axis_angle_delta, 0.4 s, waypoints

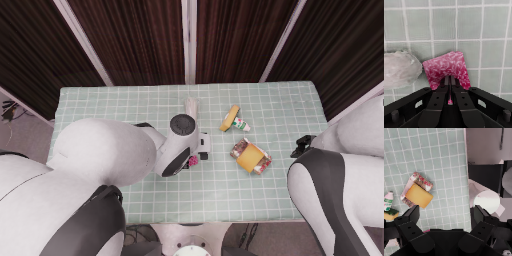R 329 -253 311, -3 2 -100, -100 4 3, 85. L 431 54 26, 1 0 -100, -100 -8 -1, 1. Camera 186 12 886, 40 3 -92, 7 -100 0

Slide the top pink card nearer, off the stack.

left position: -3.1 -1.0 -0.1; rotation: -0.44 0.89 0.16 0.4; gripper: 0.0
